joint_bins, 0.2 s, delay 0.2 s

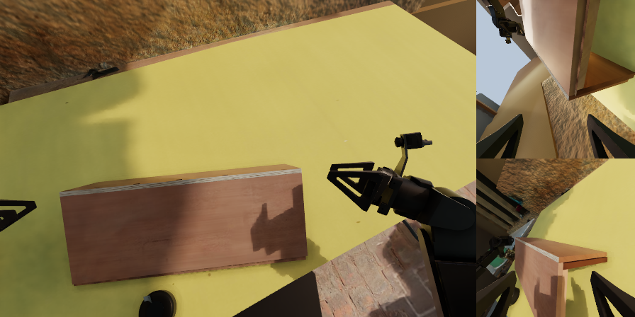R joints 16 18 -11 -113 -82 27 63, 398 -164 152, 47 86 -18, 55 -45 -70, 80. L joints -29 -42 29 83 -55 50 85, 326 416 146, 44 -87 -21, 47 43 -77, 69. Torso joints 76. Base. Camera 219 26 520, 50 0 -87, 0 -100 0

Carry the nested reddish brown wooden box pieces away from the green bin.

129 121 133 139 140 139 122 207 130 128 109 122 116 141 105 177 128 128 128 128
